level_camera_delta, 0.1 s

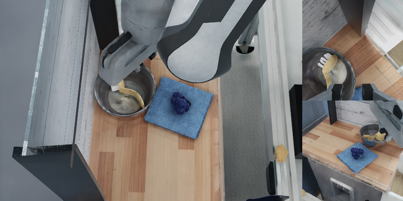R -12 719 368, -7 99 -8, 67 11 73, 23. Camera 798, 0 93 37, 100 0 0

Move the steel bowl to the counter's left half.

R500505500500500500501
